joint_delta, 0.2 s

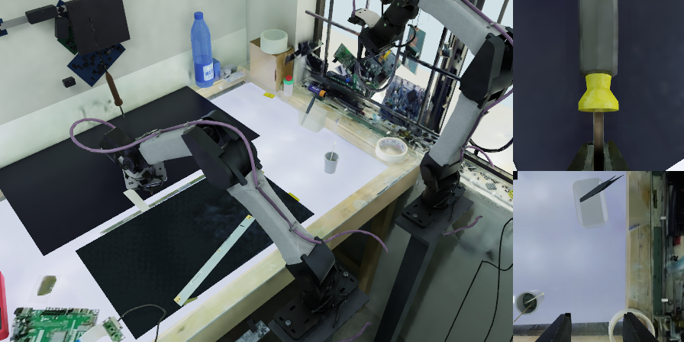R joints -10 82 97 -77 -5 -9, 314 -260 301, 47 0 -89, 0 -100 0, 27. L joints 16 137 104 -30 29 34, 555 292 38, 52 -36 -78, -46 -88 10, 5. Camera -308 659 870, 56 -49 -67, -66 -75 0

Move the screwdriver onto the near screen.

R500500500500500500501 L459382367576430422495
